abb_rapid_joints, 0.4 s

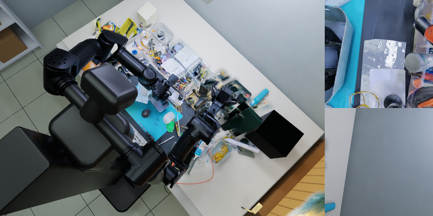R joints 0 -10 -1 -118 -9 42 4, 563 -240 242, 95 12 -28, 13 -99 1, 107. L joints -56 25 -100 -92 141 10 69, 322 14 20, 0 0 -100, 4 -100 0, 36. Camera 32 -283 1234, 21 20 -96, 70 -72 0
T_ROB_R: MoveAbsJ [-0.2,-9.9,-0.7,-117.9,-9.2,42.5,3.6], vmax, fine, tool0;
T_ROB_R: g_MoveTo 106.6;
T_ROB_L: MoveAbsJ [-56.2,24.6,-99.8,-92.2,141.3,10.0,69.0], vmax, fine, tool0;
T_ROB_L: g_MoveTo 36.4;

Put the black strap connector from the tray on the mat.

T_ROB_L: MoveAbsJ [-55.8,24.3,-100.1,-91.4,141.0,10.2,68.6], vmax, fine, tool0;
T_ROB_L: g_MoveTo 36.7;
